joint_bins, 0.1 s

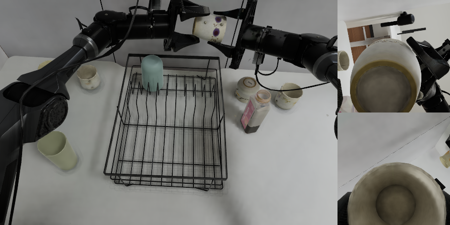R joints 0 122 -95 91 58 7, 537 -112 265, 49 85 -18, -52 12 -84, 65. L joints -18 142 -130 -90 59 16, 529 -67 279, 22 -97 -10, -14 -13 98, 89. Camera 2 -28 686, 55 4 -84, 7 -100 0

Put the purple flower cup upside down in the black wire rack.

128 128 128 128 128 128 133 127 129 126 128 127 127 227
